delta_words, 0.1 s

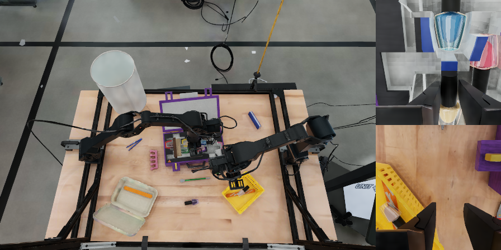R 172 964 221, 0 100 0, -12 0 99, 24. L 16 1025 367, 0 100 0, 11 0 -99, 15. Camera 1055, -1 91 41, 100 1 0

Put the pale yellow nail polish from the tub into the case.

R right 0 tipaway 0 close 1 L down 5 tipaway 0 close 15
